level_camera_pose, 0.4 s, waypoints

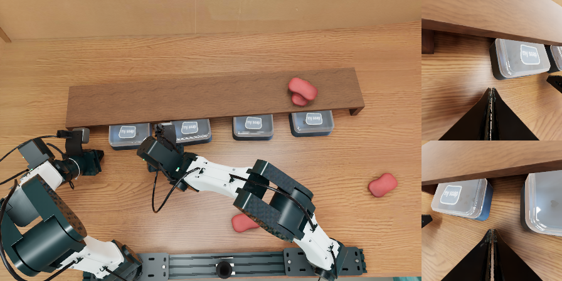R -161 874 298, -40 75 53, 92 32 23, 0. L -333 867 285, 33 74 59, 93 -35 -9, 0. Camera 903, -1 94 35, 100 1 0
R460718324460575553592532523000 L417717321533574559593465491000

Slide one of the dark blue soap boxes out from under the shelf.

R459717330460575553592532523000 L416717326533574559593465491000
